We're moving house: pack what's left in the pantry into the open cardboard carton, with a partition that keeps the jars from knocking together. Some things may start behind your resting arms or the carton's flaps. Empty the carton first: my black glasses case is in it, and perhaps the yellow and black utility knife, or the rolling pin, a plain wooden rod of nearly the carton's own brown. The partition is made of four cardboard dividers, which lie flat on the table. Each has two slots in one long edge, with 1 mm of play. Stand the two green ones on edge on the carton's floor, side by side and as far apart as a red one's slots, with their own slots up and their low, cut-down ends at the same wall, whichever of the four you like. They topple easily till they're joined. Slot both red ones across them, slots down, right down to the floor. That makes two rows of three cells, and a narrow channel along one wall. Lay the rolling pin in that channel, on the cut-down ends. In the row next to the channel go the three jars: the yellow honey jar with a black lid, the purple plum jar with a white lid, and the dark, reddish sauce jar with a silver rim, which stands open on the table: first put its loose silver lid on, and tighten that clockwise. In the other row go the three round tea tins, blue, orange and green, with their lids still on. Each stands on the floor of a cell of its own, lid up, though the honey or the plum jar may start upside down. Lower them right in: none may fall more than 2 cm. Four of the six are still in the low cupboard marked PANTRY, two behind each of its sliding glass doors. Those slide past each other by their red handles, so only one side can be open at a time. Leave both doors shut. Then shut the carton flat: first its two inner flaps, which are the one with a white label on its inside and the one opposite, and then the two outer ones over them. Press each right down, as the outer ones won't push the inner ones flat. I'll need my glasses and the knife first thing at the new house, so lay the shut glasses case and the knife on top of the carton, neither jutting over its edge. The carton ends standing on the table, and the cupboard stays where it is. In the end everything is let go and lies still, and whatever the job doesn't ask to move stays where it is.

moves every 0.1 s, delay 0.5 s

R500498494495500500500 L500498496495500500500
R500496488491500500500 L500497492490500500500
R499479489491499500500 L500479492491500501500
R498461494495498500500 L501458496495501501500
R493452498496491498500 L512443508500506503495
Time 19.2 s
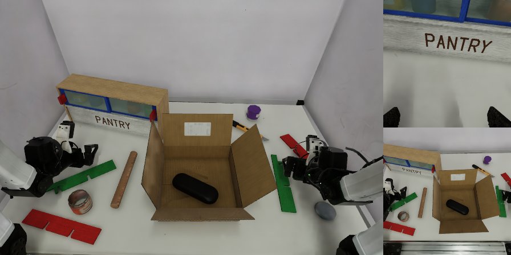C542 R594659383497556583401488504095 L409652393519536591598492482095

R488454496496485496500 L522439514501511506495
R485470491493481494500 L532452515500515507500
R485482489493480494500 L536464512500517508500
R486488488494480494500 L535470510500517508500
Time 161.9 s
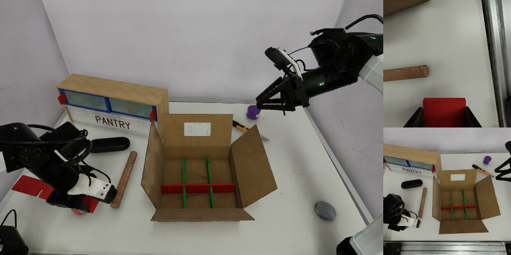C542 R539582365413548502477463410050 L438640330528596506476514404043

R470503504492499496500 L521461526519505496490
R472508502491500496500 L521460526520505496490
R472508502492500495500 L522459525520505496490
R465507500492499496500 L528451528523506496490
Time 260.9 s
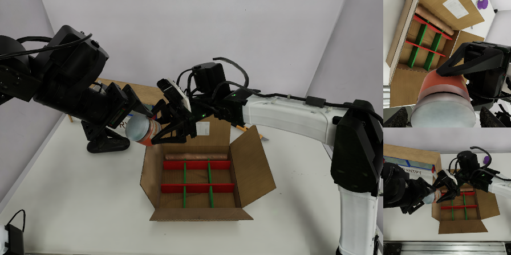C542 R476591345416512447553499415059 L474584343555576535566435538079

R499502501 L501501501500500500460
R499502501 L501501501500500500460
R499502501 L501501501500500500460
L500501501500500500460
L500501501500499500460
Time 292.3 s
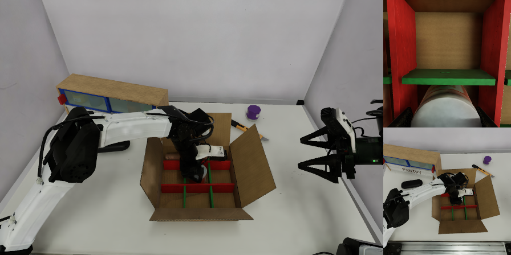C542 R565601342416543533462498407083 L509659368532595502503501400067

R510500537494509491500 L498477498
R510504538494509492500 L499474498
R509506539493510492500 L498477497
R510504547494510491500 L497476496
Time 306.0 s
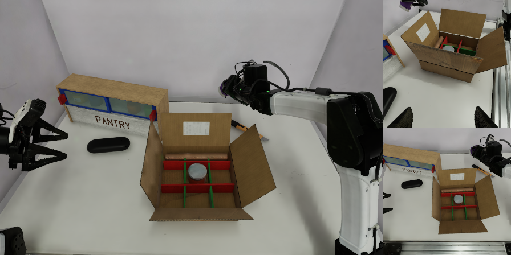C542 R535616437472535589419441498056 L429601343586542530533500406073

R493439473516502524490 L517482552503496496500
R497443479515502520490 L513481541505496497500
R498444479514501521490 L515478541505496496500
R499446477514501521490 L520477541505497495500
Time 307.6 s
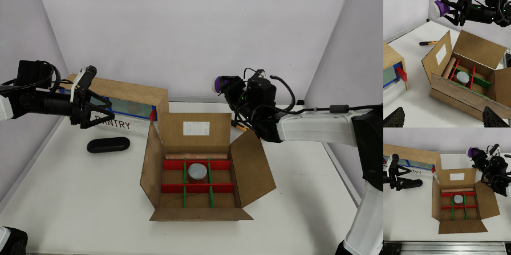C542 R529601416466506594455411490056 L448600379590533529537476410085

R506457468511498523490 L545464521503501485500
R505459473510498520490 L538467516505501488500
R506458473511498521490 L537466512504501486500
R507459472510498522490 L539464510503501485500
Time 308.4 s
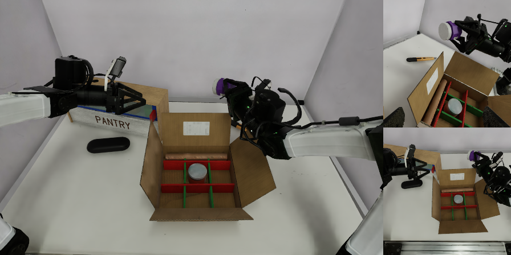C542 R529596405464494593476404485056 L469597388595520523529461412085

R511466467509497523490 L545461499500504481500
R512466465509496524490 L552465493499506481500
R512465464509496524490 L552466489498507480500
R512467467508496523490 L545464488498505481500
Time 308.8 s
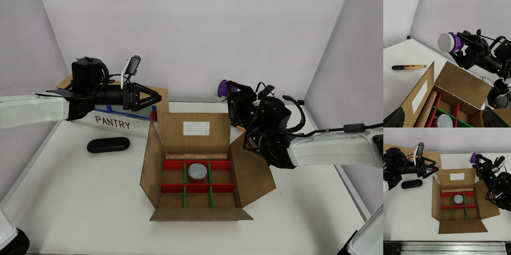C542 R529595399464489593486402483056 L480596389598512518522453414085

R513468467508496523490 L543464486498505481500
R513470468508495522490 L541464485498505482500
R512473472507496520490 L535465487500504483500
R510476476507496517490 L532469488500503485500
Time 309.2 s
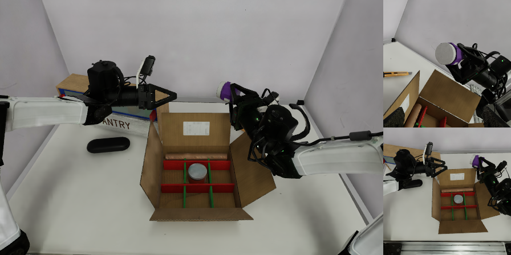C542 R531594393464484592497402482056 L492595388599503512512445417085

R509477478506497515490 L527471490501502487500
R508480480506497513490 L525472492502501489500
R507480481505497512490 L521472493503501490500
R506478485506497511490 L519473494504500491500
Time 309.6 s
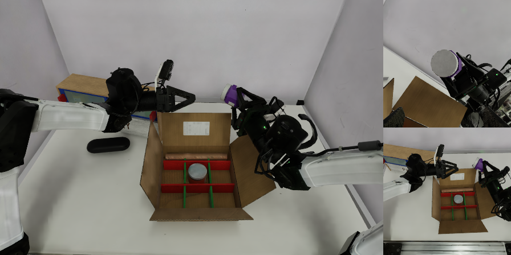C542 R533593385464478590512403481056 L507594383600493504498436423085

R506478487506498510490 L516473496505499491500
R505478489506498509490 L514474497505498492500
R505480489505498508490 L514475497506498492500
R504480489505498508490 L513475497506498493500
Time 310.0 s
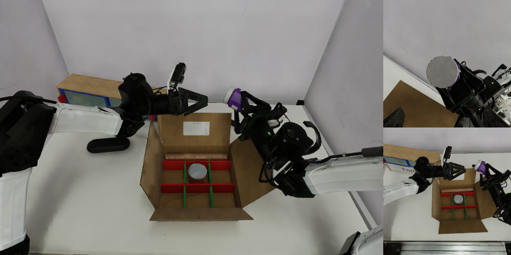C542 R535593382464476590517403481056 L513593381599489500493433426085

R504480490505498508490 L514476497506499493500
R504482491505498507490 L512477497505499494500
R503487494503499505490 L510479498505498494500
R501495497501499503490 L507481499504498495500
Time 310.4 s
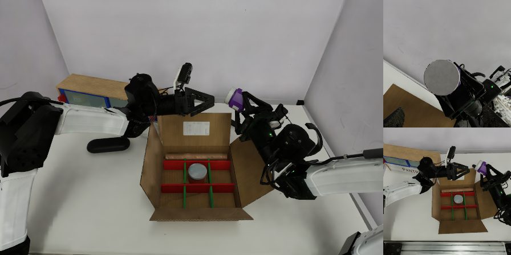C542 R535592381464475590519404480056 L517592380599487499490433427085

L506482499504498495500
R499503501 L505482499504498495500
R499504502 L505482499504498494500
R499504501 L504483499504498495500
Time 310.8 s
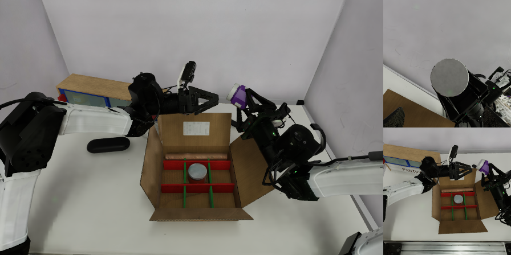C542 R536587379465468588525406476056 L520591379599486498489434426085

R499504501 L503487499504498496500
R499504501 L500492499502499497500
R499503501 L499495500
R499503501 L499498500
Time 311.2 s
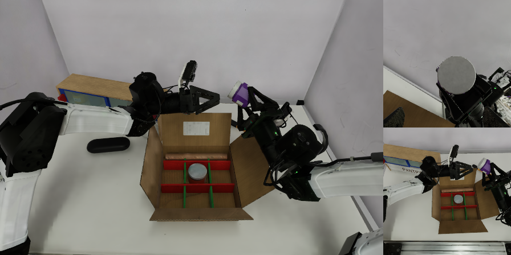C542 R536586379465467588528407476056 L520589379599485498489434426085

R499503501
R499503501
R499503501
R499503501
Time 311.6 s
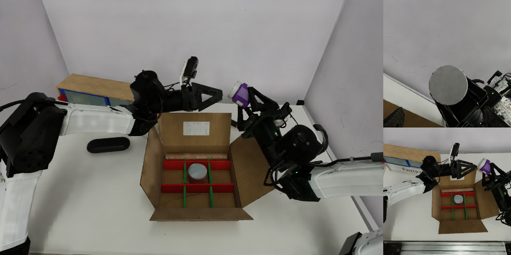C542 R536587379465467588527407476056 L521586379598481499488437424085

R499503501
R499503501
R499502501
R499502501
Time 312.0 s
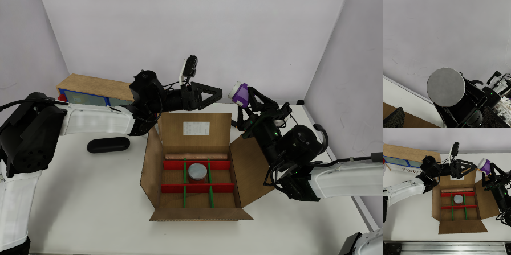C542 R536587379465468588527407476056 L521586379598481499487437423085

hold
hold
hold
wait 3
L507502501500499501500
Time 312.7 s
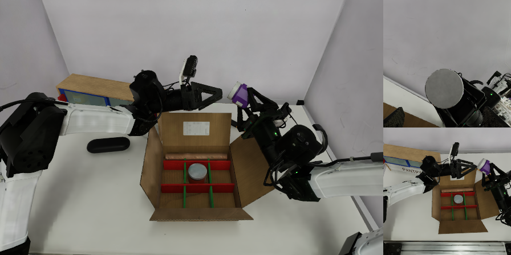C542 R536587379465468588527406477056 L521586379598481499487437423085

L514502502499498502500
L519499502500498502500
L521496501500498502500
L516494501501498501500
L512495503502497501500
L510496504502497501500
L511497504502497501500
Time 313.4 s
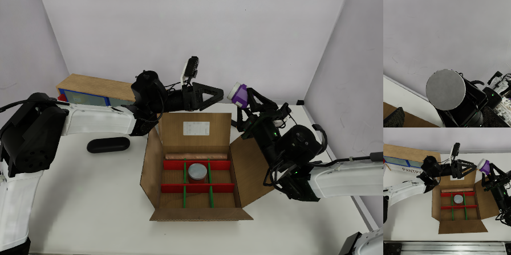C542 R536588379465468588527406477056 L524587379598482499488436424085

L509497502
L509496501
L509495500503499499500
L509493500503499499500
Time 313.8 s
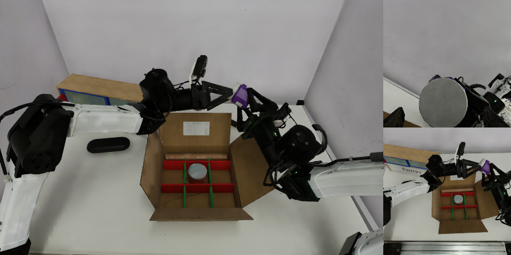C542 R536588379465468588527406477056 L528585378598482499488435425085

L507494500503499499500
L504496501503498499500
L502496501503498499500
L502496502503498499500
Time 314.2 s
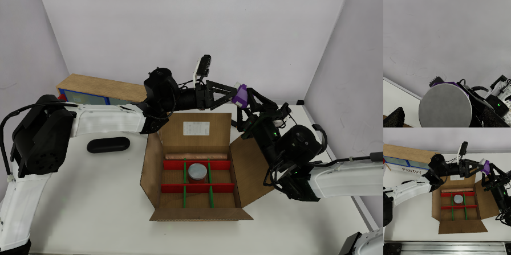C542 R536588379465468588527406477056 L531585379599483500489435425085

L501496501503498499500
L501495501503498499500
L501495500
L501495500
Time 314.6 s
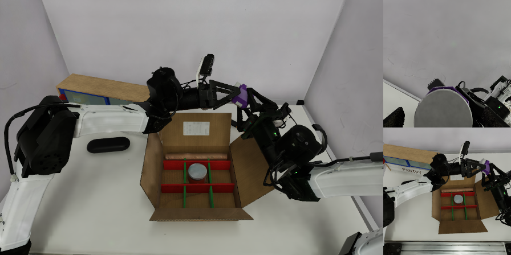C542 R536588379465468588527406477056 L532585379598482499488436425085

L500497500
hold
hold
hold
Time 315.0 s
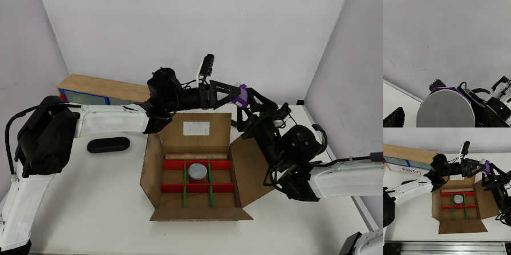C542 R536588379465468588527406477056 L532585379598482500489436424085

L500500500499500501460
L500500500499500501460
L500500500499500501460
L499499499500501500460
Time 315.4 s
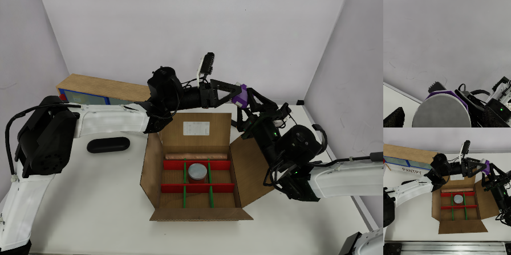C542 R536588379465468588527406477056 L533584379598481501489438422085

L499499499500501500460
L499499499500501500460
hold
hold
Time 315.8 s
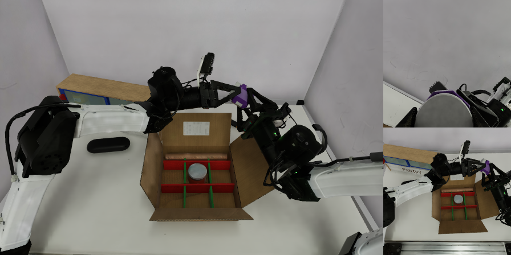C542 R536587379465468588527406477056 L533584379598482501489438423055

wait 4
R500500500500500500531
R500500500500500500531
R500500500500500500529
L499496500
L499494500
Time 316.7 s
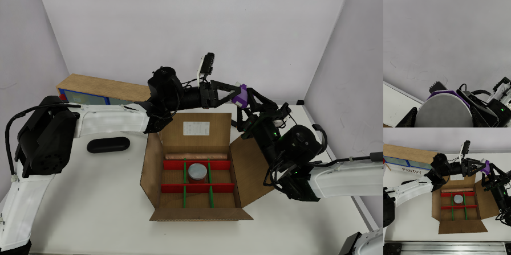C542 R536587379465468588527406477056 L533584379598482501489438423055

L499494500
L499494500
R506505489500502499500 L499494500
R512509476 L499495500
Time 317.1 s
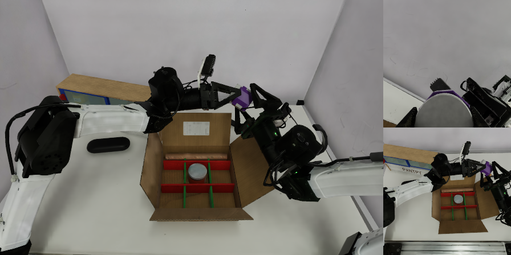C542 R536587379465468588527407476085 L533585379599484500490436424055

R515515464501502494500 L500496500
R517517457503502490500 L500497500
R510513467505501483500
R502513477507500477500
R496513489507500472500
R490519493506499467500
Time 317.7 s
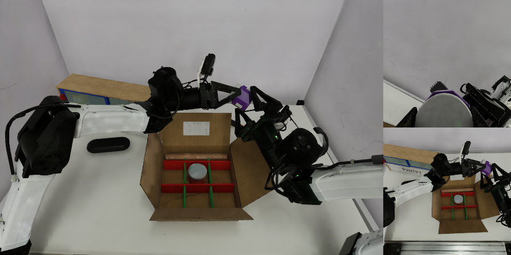C542 R537590374463469588527406478085 L533584378598482500488437423055

R488523497506499465500
R488524500506498464500
R489523502506498464500
R490521503507498465500
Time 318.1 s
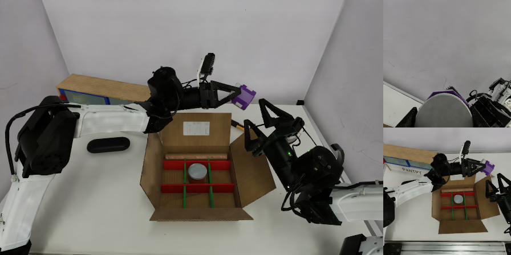C542 R540589365460466585519406472085 L533584378598482499488438423055

R491516503508497466500
R491512504509497467500
R493511505509497468500
R495511504509496468500
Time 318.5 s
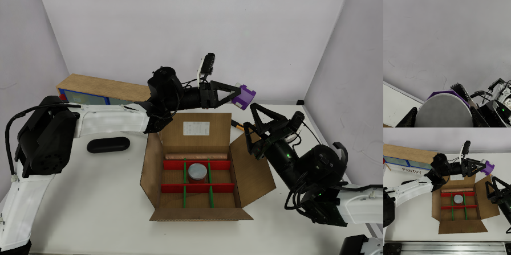C542 R536592363448474581491407465085 L533584378598482500488438423055

R497513504509496468500
R499513504509495468500
R500514504509495469500
R502516504508494469500
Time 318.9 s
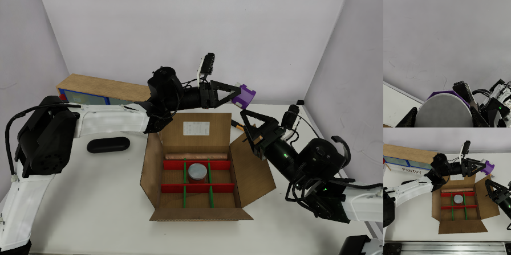C542 R534595364440482578470414458085 L533584379598482500488438423055

R504518504508494469500
R506519503507493469500
R509520501507492469500
R511521500506491469500
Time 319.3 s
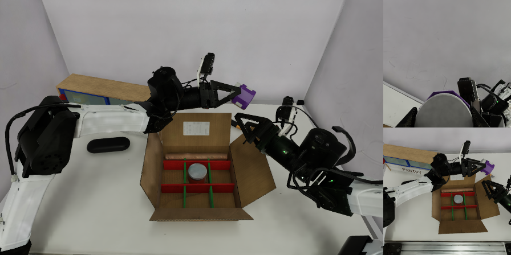C542 R534597366433494574450430449085 L533584379598482500489438423055

R514523498505490469500 L505512506503496507490
R515524496504489469500 L510524511506493515490
R518525492503487469500 L513532514510491520490
R520526488503485470500 L514537512512491524490
